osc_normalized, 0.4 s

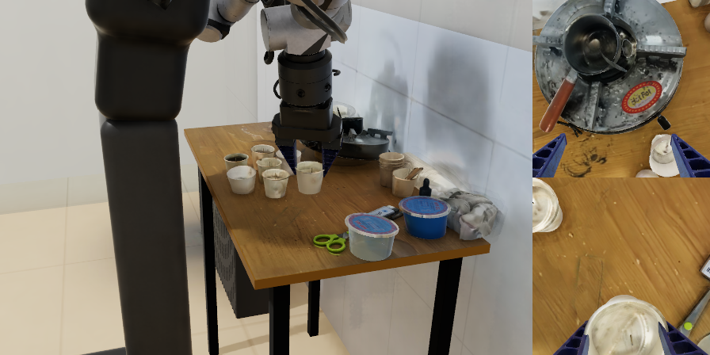R 234 -184 106, 17 29 -94, 87 -49 0, 51. L 352 124 181, 39 -9 -92, -21 -98 1, 82. Camera -120 -1130 512, 25 89 -39, 96 -28 0

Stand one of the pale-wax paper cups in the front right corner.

[-0.399, -0.504, -0.013, 0.005, 0.007, 0.609, 0.14, -0.336, -0.237, -0.343, 0.098, 0.461, -0.045, -0.48]
